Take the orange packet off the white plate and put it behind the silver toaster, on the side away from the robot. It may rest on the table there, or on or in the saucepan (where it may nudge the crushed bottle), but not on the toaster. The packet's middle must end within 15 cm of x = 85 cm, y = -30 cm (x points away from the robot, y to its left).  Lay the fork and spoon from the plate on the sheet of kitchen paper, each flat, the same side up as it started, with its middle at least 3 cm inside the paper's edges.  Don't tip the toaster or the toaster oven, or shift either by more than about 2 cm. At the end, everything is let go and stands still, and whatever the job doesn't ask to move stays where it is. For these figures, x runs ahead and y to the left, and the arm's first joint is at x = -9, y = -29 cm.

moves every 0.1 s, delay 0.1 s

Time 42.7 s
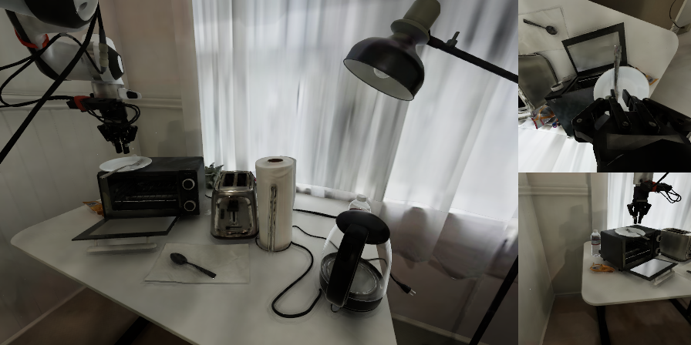C519 R379546431501600501401501514025e424460321

R498500498
R498500498
R498500498
R498500498
R498500498
R498500498
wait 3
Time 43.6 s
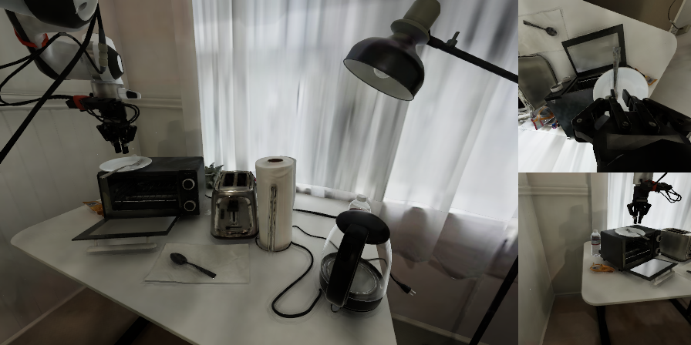C519 R379546430501600500401501514025e424460321

hold
R500510499
R499520499
R498520499
R498523499
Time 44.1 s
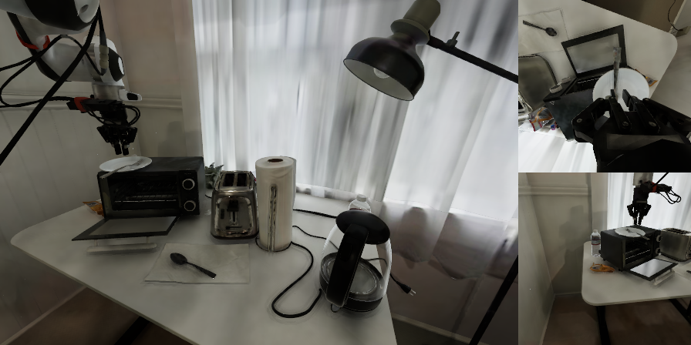C519 R378549430501600498401501513025e424460322

R499523500
R499522501
R500517501
R500515501503499500500
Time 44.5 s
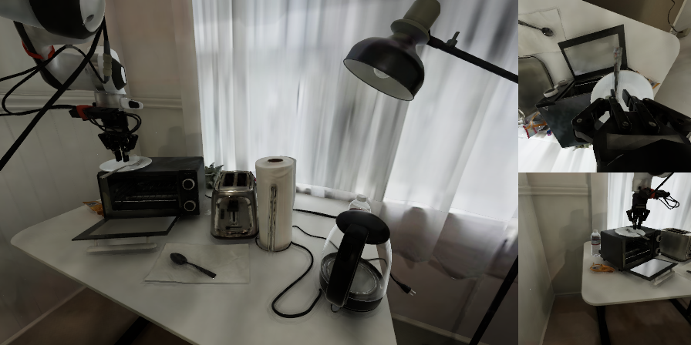C519 R378555429500600497401500513025e424462323

R501513501503499499500
R501513501503499499500
R501513502504499499500
R502513502504499499500
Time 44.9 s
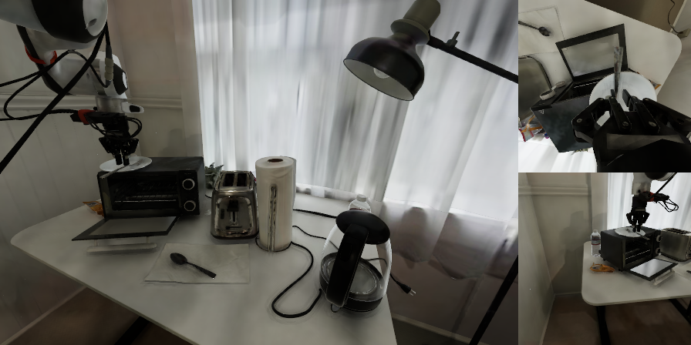C519 R378557429499600496401500513025e424463324

R502513502504500499500
R502510502504500499500
R502507502504499498500
R502505502504499498500
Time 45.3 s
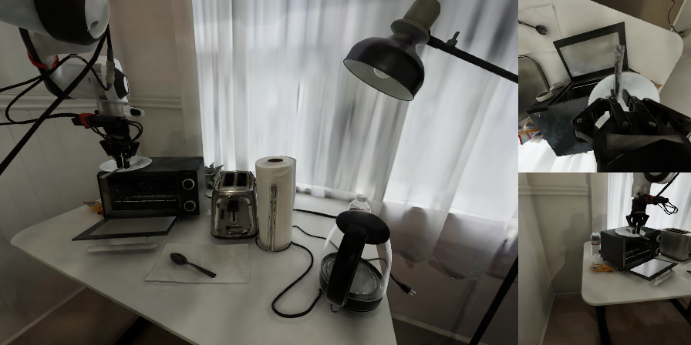C519 R378560429499600497401499513025e424463324

R502504502504499498500
R502504502503500498500
R502504502503500499500
R502504502503500499500
R502503502503500499500
R502503502504500499500
R502503502504500499500
R502503502503500499500
R502503501503500499500
R502503501503500499500
R502503501503500499500
R502503501503500499500
R502503501503500499500
R502503501503500498500
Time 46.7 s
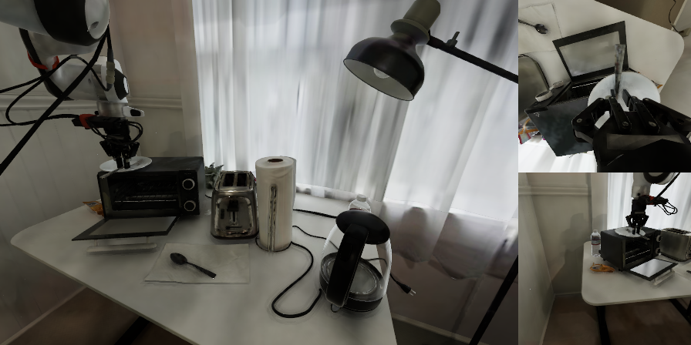C519 R377560430499600497401499513025e424463325

R503502499
R502500499
R502498499
R502498499
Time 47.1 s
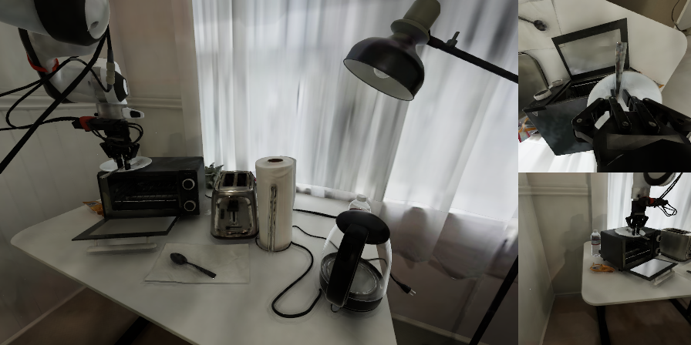C519 R378561430500600499401500512025e424463325

R502498499
R502498499
R502498499
R502498499
R502498498
R502497498
R502497498
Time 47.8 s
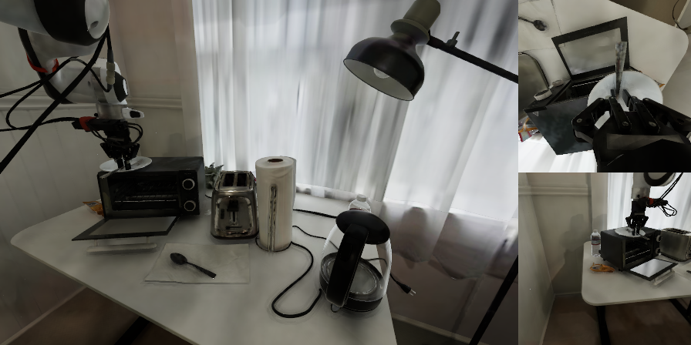C519 R378562430500600499401500513025e424463324

R502497498
R502498498500500500475
R501498498500500500475
R501498498500500500479
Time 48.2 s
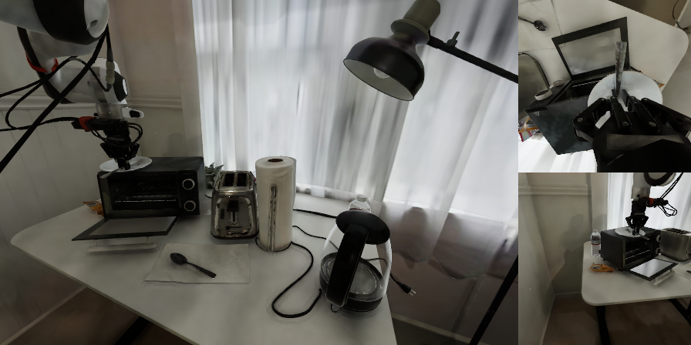C519 R378561430500600499401500513016e424463324

R501498498500500500489
R501498498500500500492
R501498498500500500492
R501498498500500500492
R501498499
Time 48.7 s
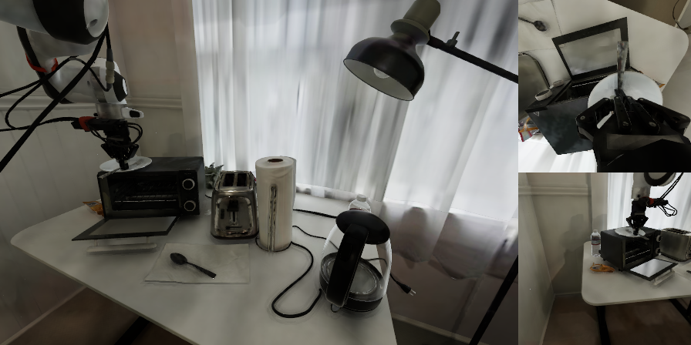C519 R378561430501600499401501513008e424463324

R501498499
hold
hold
R499488500
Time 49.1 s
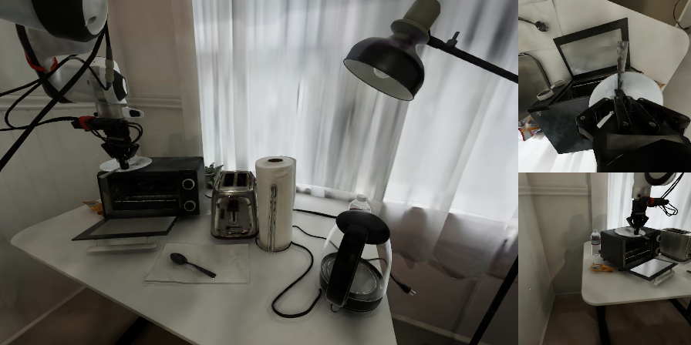C519 R378561430501600499401501513008e424462324

R499476500500498501492
R506463495500492501492
R513453489499485501492
R531466475498481501492
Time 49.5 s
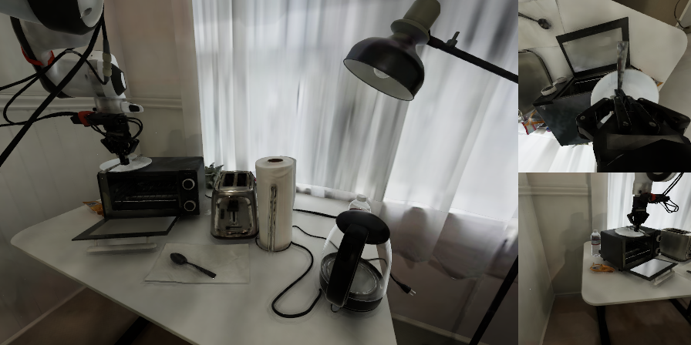C519 R380553430501600502400501508008e425459320

R546483464497479501492
R557500455496478500492
R560508452497478501492
R559510453499478501492
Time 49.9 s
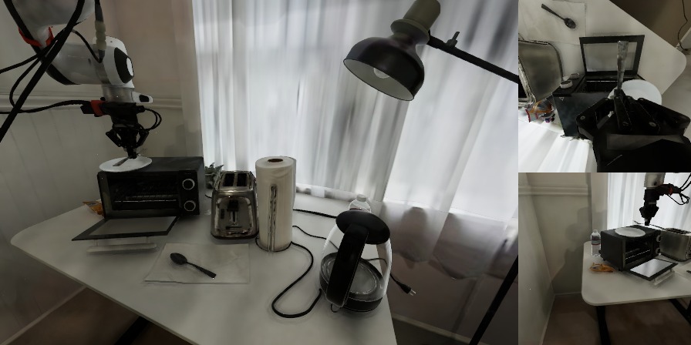C519 R394550423501600500401501490008e428453312

R557509453500478501492
R555506453501478501492
R554505454501478501492
R554503455501477501492
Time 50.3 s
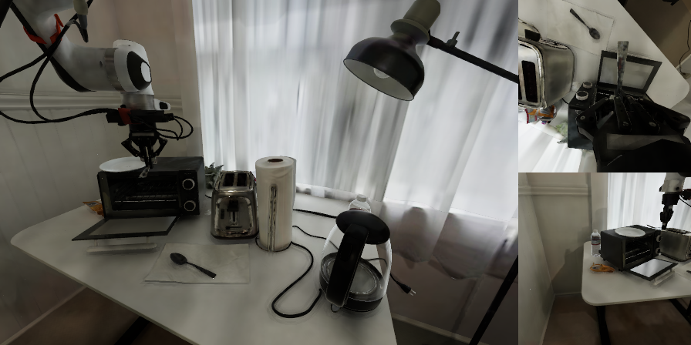C519 R413554410501600499405500470008e430446300

R554503457501477501492
R554505459502477501492
R554508462502477501492
R551516464502476501492
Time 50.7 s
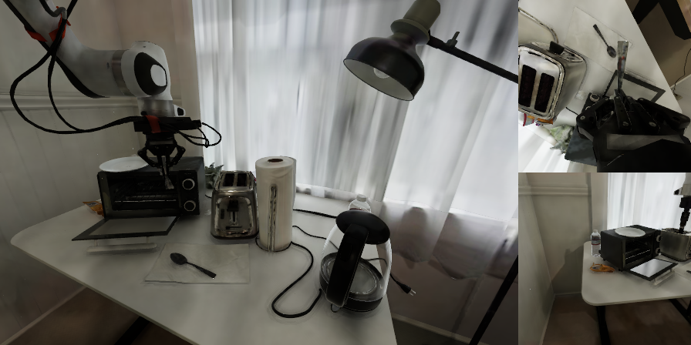C519 R432558396501600498413500450008e428441290

R548522467502475501492
R542533472502475502492
R537540476502475502492
R531549481502476502492
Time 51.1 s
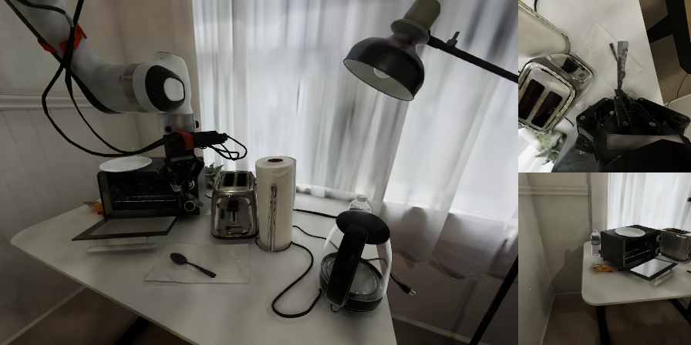C519 R449567384501600499427500432008e428440285

R527555487501476502492
R524561491501476502492
R524565495501476502492
R519567499501479502492
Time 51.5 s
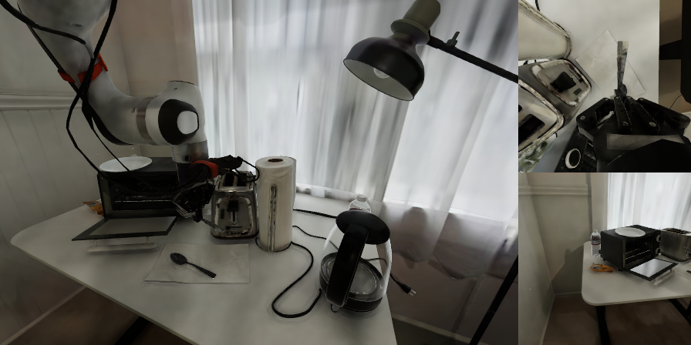C519 R459582375502600499443500418008e434442289

R515568503501483503492
R508564509501488503492
R503560513501492502492
R500547517501495502492
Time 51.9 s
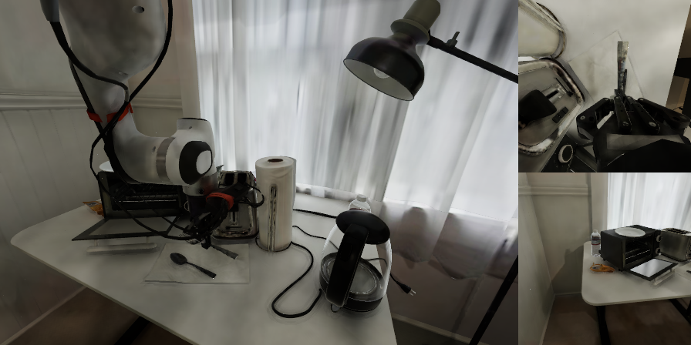C519 R465603370501600500456500410008e446448299

R498535520500497501492
R499525522
R500520521
R501514520
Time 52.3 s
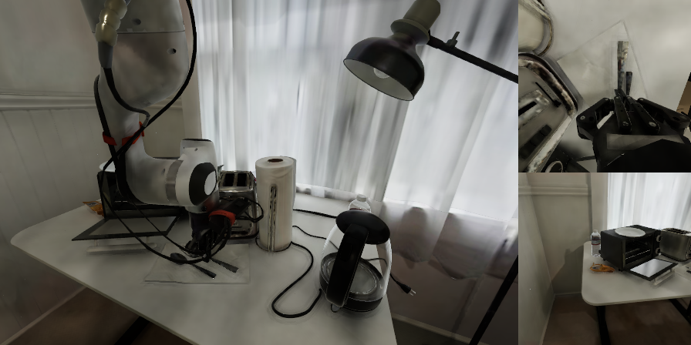C519 R464611370500600499457499410008e451453304

R502511518
R502508517
R502507517
R501506517
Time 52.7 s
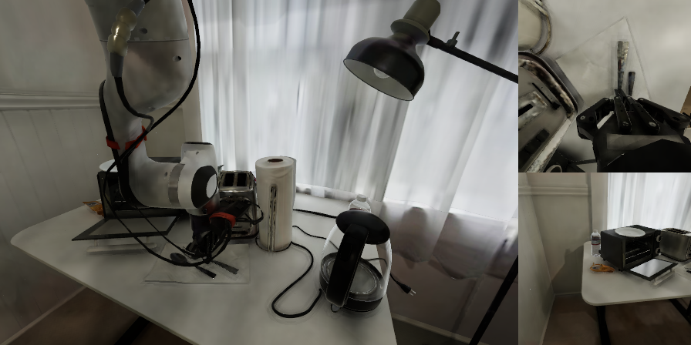C519 R464612371500600499457499410008e451455306

R501506517
R501506517
R501506516
R501506516
R501506514
R501505512
R501505511
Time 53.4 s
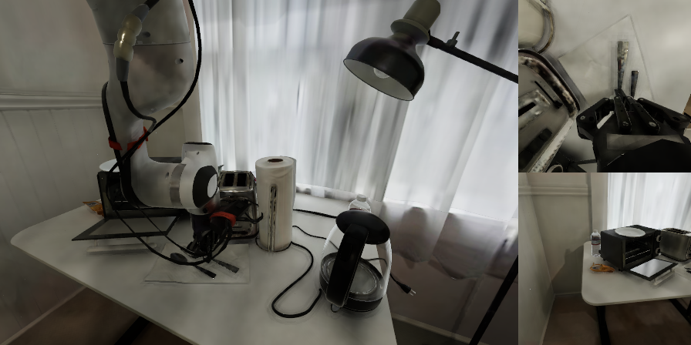C519 R464613372500600500457500410008e452455307

R501504509
R500503505
R501502503
R501501502
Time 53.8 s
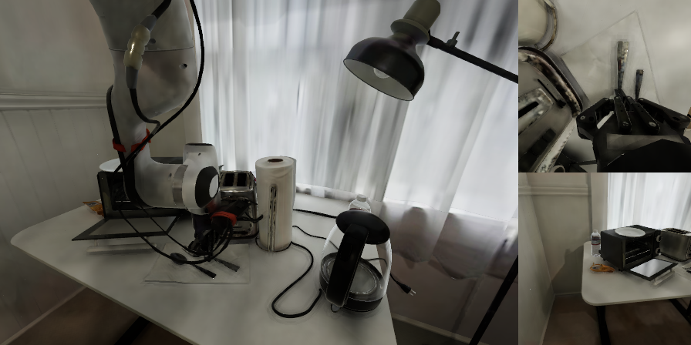C519 R464614374500600500458500409008e452456308

hold
hold
hold
hold
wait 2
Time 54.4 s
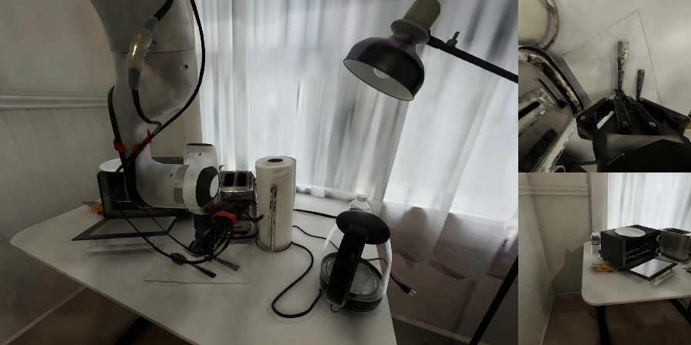C519 R464614375500600500458500409008e453457308

hold
hold
R500499499500500500517
R500499499500500500517
R500499499500500500516
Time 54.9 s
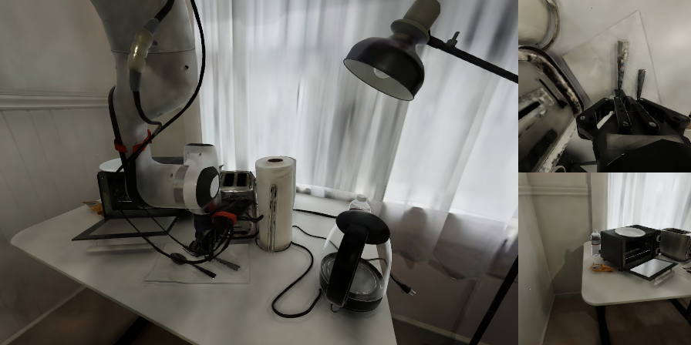C519 R464614375500600500458500409013e453457308

R500499499500500500506
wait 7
R500488498
R500476498
R499455496500500500514
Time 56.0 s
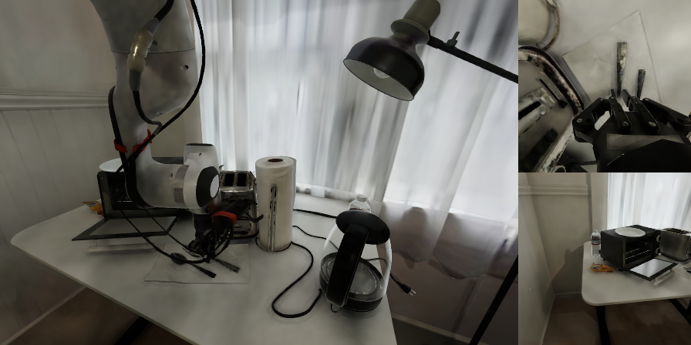C519 R464614375500600500458500409024e452456307

R497438493500500500514
R496426487499499500531
R495422481499499500522
R495432479499498500531
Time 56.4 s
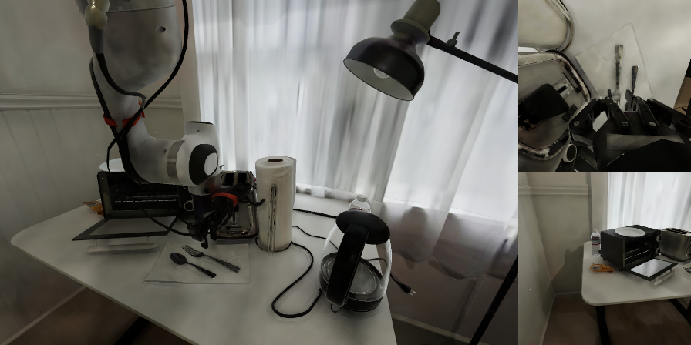C519 R464598377499600500457500410043e446449299

R495443479500498499522
R495465482500498500513
R496482485
R496494489
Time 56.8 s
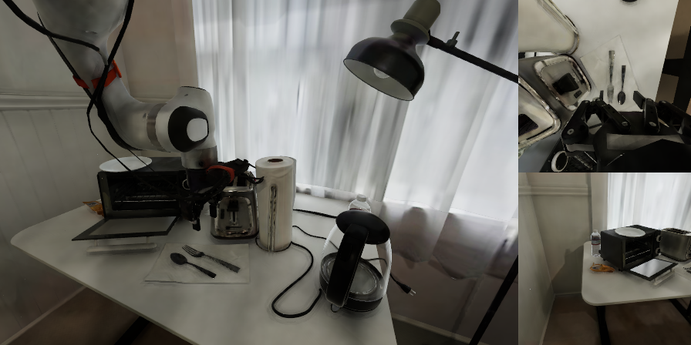C519 R464581373501600500457500410070e435442288

R497499492
R497500494
R497499495
R497499496
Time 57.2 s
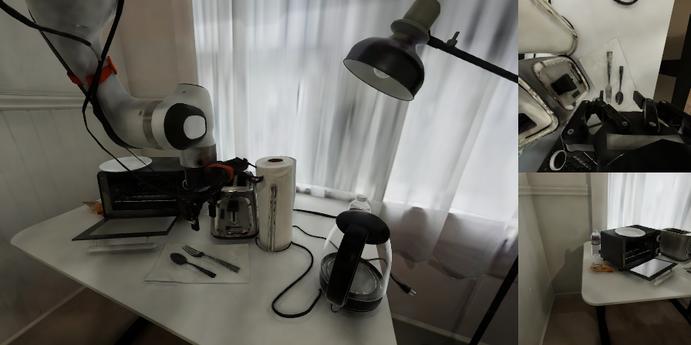C519 R464582372501600499457500410070e434441287

R497499496
R497499496
R497499496
R497499497
R498498497
R499498498
R499498498
